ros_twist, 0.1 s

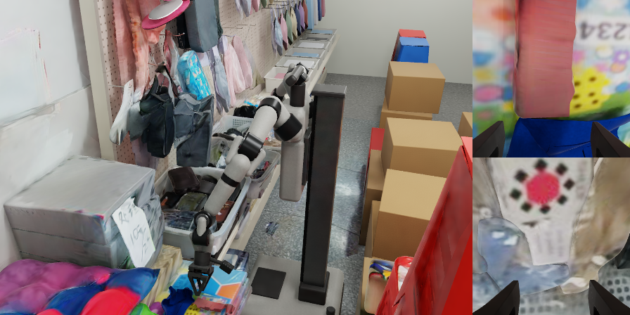R 257 -666 772, 18 -38 -91, 98 8 16, 41. L 177 641 680, -4 41 -91, -8 91 42, 52. Camera -287 1737 1750, 26 -86 -43, -96 -29 0

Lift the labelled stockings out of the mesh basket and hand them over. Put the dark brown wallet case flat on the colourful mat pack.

right_twist: {linear: {x: 0.000, y: 0.000, z: 0.000}, angular: {x: 0.00, y: 0.00, z: 0.00}}
right_gripper: {position: 0.042}
left_twist: {linear: {x: -0.004, y: -0.009, z: 0.019}, angular: {x: 0.00, y: 0.00, z: 0.00}}
left_gripper: {position: 0.054}
